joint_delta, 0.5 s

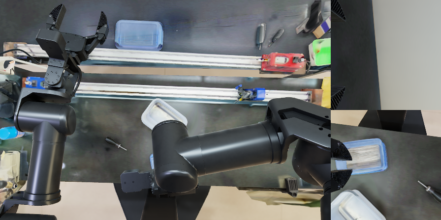R joints -56 -18 101 -117 -91 84 -44, 137 -33 88, 0 2 -100, 99 16 0, 16. L joints 0 10 -3 -91 7 11 -5, 581 228 178, 95 -14 -28, -15 -99 -2, 105. Camera 289 -19 861, 1 1 -100, 3 -100 -1

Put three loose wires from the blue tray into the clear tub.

R434552595499510440538499
